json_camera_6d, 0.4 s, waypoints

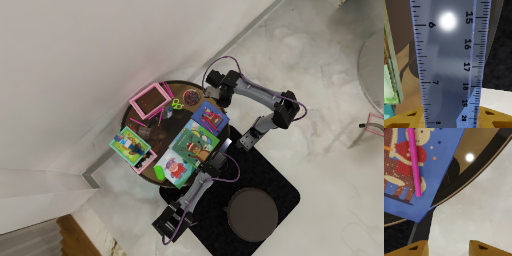R 157 -135 1113, 1 23 97, 24 -95 22, 23. L 67 229 1106, -1 22 98, 80 59 -12, 27. Camera 1176, 0 -22 -98
{"right": {"position": [0.157, -0.135, 1.113], "rotation": [-0.970, -0.236, 0.063, 0.244, -0.945, 0.217], "gripper": 0.023}, "left": {"position": [0.067, 0.229, 1.106], "rotation": [0.604, -0.775, 0.184, 0.797, 0.592, -0.124], "gripper": 0.027}}

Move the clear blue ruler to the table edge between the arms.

{"right": {"position": [0.157, -0.135, 1.113], "rotation": [-0.969, -0.238, 0.061, 0.246, -0.945, 0.214], "gripper": 0.024}, "left": {"position": [0.069, 0.237, 1.140], "rotation": [0.618, -0.766, 0.180, 0.786, 0.605, -0.125], "gripper": 0.040}}
